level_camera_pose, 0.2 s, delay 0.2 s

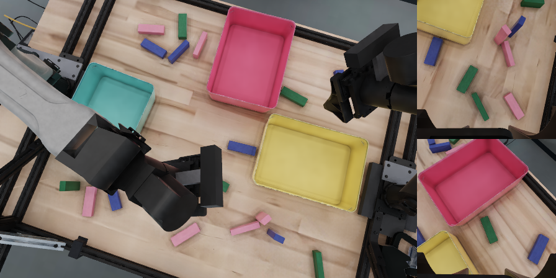R 282 556 180, -38 82 44, 80 5 60, 49. L -58 561 -20, 46 87 -18, 1 -20 -98, 55. Camera 710, 0 99 17, 100 0 0
R571639295462582544580505560049 L486640245546587482501480402055

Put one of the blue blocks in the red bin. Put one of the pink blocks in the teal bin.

R583653305483590539594503533049 L486654230537593496529484406054
